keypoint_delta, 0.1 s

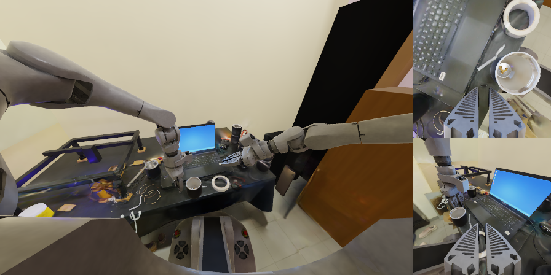R 95 445 487, -74 61 28, 35 0 94, 18. L -154 568 423, 0 100 0, 64 0 -77, 28. Base. Camera 613, 0 51 86, 100 0 0

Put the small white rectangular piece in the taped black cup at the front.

R500500500498500496502500504 L500504501503500497497500504 B500500500
